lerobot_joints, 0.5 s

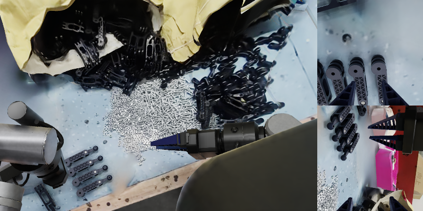R joints -2 -19 19 -76 74 -51 -112, 298 -6 130, 28 91 -31, 9 29 95, 40. L joints -29 32 -28 -80 39 82 -28, 351 228 62, 0 0 -100, 100 3 0, 29. Camera 126 56 998, 29 -11 -95, -36 -93 0
{"right_j1.pos": -2.3, "right_j2.pos": -19.3, "right_j3.pos": 18.9, "right_j4.pos": -76.4, "right_j5.pos": 74.4, "right_j6.pos": -51.3, "right_j7.pos": -112.0, "right_grip.pos": 39, "left_j1.pos": -28.5, "left_j2.pos": 32.2, "left_j3.pos": -27.8, "left_j4.pos": -79.6, "left_j5.pos": 39.4, "left_j6.pos": 81.9, "left_j7.pos": -28.3, "left_grip.pos": 28}

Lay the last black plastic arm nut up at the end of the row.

{"right_j1.pos": -2.3, "right_j2.pos": -19.3, "right_j3.pos": 18.9, "right_j4.pos": -76.4, "right_j5.pos": 74.4, "right_j6.pos": -51.3, "right_j7.pos": -112.0, "right_grip.pos": 39, "left_j1.pos": -19.0, "left_j2.pos": 41.9, "left_j3.pos": -26.1, "left_j4.pos": -88.4, "left_j5.pos": 44.3, "left_j6.pos": 79.0, "left_j7.pos": -17.5, "left_grip.pos": 40}
